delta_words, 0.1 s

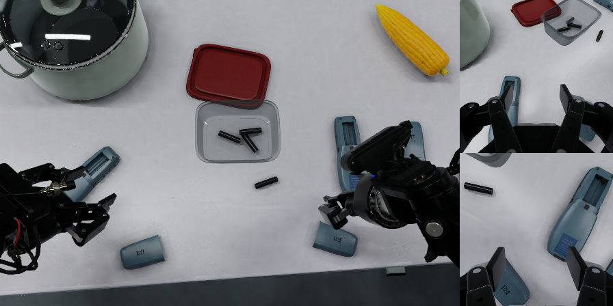R 184 798 191, -17 94 31, 85 -2 53, 66. L -217 770 193, 47 70 54, 76 -1 -65, 67. Camera 877, -1 95 31, 100 1 0

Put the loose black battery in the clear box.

R left 32 up 1 away 9 tipnear 3 tipright 1 close 1 L right 12 up 9 away 5 tipaway 1 open 1
